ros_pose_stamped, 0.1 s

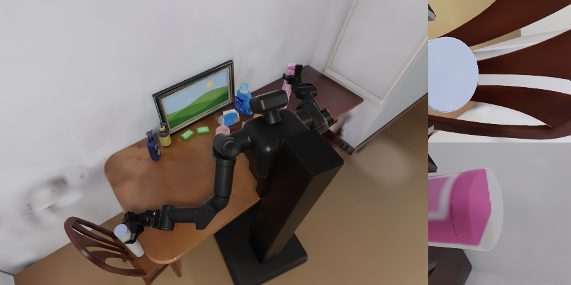R 613 -585 234, 88 -40 -25, -42 -91 0, 94. L 1 817 16, 3 89 -46, 100 -4 -1, 107. Camera -600 533 1359, 58 -24 -78, -38 -92 0
right_pose: {position: {x: 0.6132, y: -0.5846, z: 0.2335}, orientation: {x: 0.773, y: -0.168, z: 0.598, w: 0.131}}
right_gripper: {position: 0.0940}
left_pose: {position: {x: 0.0007, y: 0.8166, z: 0.0163}, orientation: {x: -0.617, y: -0.590, z: -0.374, w: 0.364}}
left_gripper: {position: 0.1066}

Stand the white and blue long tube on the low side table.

right_pose: {position: {x: 0.6122, y: -0.5848, z: 0.2324}, orientation: {x: 0.773, y: -0.168, z: 0.598, w: 0.130}}
right_gripper: {position: 0.1066}
left_pose: {position: {x: 0.0014, y: 0.8198, z: 0.0141}, orientation: {x: -0.616, y: -0.591, z: -0.373, w: 0.363}}
left_gripper: {position: 0.0658}
